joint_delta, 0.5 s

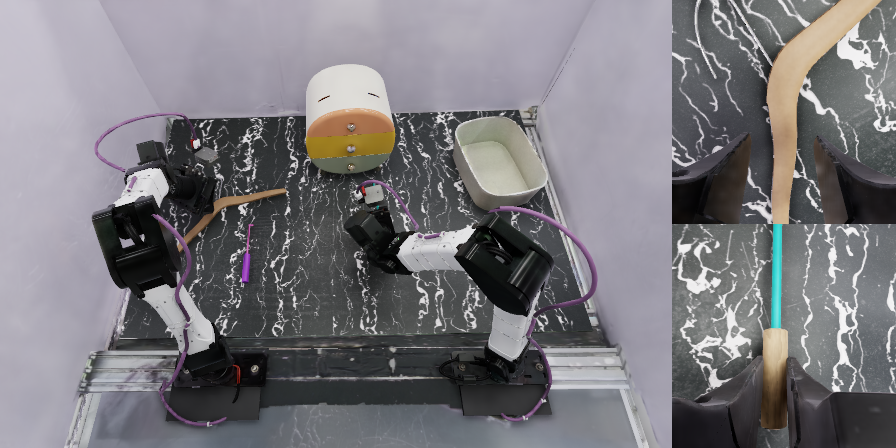R joints 50 105 52 6 42 19, 338 -68 36, 83 -6 -55, 11 -96 27, 17. L joints 19 109 76 -34 26 45, 409 393 61, 48 -30 -83, -52 -85 1, 48. Camera -178 25 951, 50 2 -86, 0 -100 -3

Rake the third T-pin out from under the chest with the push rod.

R511529542452541499483 L500500500500500500501
